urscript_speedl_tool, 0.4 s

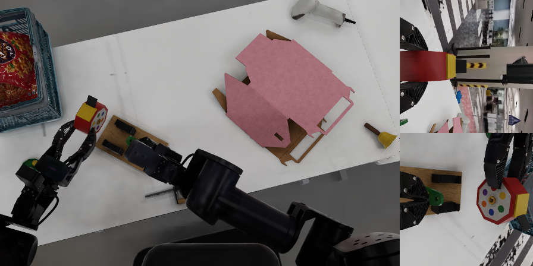R -160 1056 232, -52 71 48, 51 -19 84, 0. L -307 1011 271, 45 15 88, 89 0 -45, 44. Camera 1170, 0 97 25, 100 0 0

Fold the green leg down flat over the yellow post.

speedl(in_tool([0.069, -0.015, 0.123, 0.00, -0.01, 0.00]), a=5) # right
rq_move(255) # right
speedl(in_tool([0.000, 0.000, 0.000, 0.00, 0.00, 0.00]), a=5) # left
rq_move(175) # left
